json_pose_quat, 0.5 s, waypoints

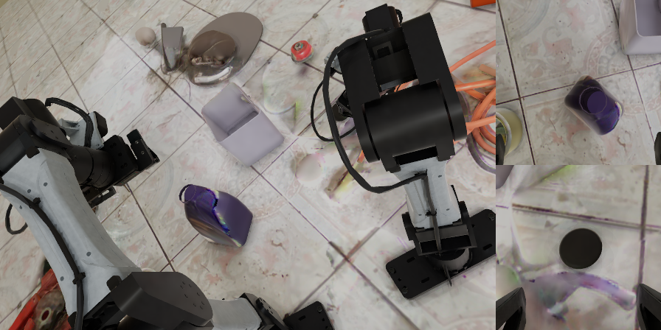R 353 -201 80, 60 36 -71, 48 -87 -4, 75. L 274 216 315, 50 2 -87, 4 -100 -1, 98. Camera -225 -83 708, 67 18 -72, -29 -83 -48
{"right": {"position": [0.353, -0.201, 0.080], "rotation": [0.111, -0.897, -0.225, -0.363], "gripper": 0.075}, "left": {"position": [0.274, 0.216, 0.315], "rotation": [0.008, -0.966, -0.017, -0.259], "gripper": 0.098}}

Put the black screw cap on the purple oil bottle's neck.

{"right": {"position": [0.364, -0.196, 0.067], "rotation": [0.109, -0.888, -0.249, -0.371], "gripper": 0.074}}
